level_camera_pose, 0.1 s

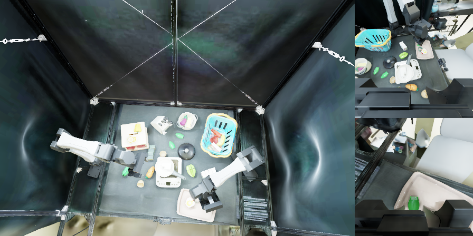R 167 1358 69, 17 81 -56, -96 1 -29, 53. L -184 1156 218, 72 67 -18, -26 2 -97, 73. Camera 1385, -1 92 40, 100 1 0
R542839267517581444404501471053 L454789305572567482474502403073

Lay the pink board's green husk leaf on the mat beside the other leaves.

R542841268518581444404501471054
